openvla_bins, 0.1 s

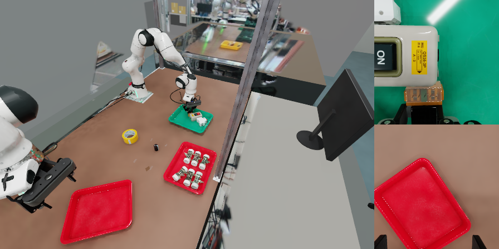R -412 228 532, 1 72 70, -35 66 -67, 89. L 25 -111 1441, -1 71 70, -93 25 -27, 35. Camera 968, 2 -71 -70

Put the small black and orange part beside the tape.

128 128 128 128 128 128 255 123 121 115 129 121 121 1
